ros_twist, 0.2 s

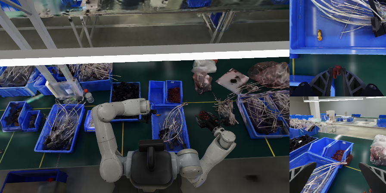R 359 -401 275, 88 37 -28, 39 -92 1, 82. L 418 -11 152, 10 -19 -98, -99 3 -11, 13. Camera -157 36 1321, 56 -2 -83, -4 -100 -1

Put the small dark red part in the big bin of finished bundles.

right_twist: {linear: {x: 0.000, y: 0.000, z: 0.000}, angular: {x: 0.00, y: 0.00, z: 0.00}}
right_gripper: {position: 0.082}
left_twist: {linear: {x: 0.052, y: -0.134, z: -0.042}, angular: {x: -0.11, y: 0.00, z: 0.15}}
left_gripper: {position: 0.000}
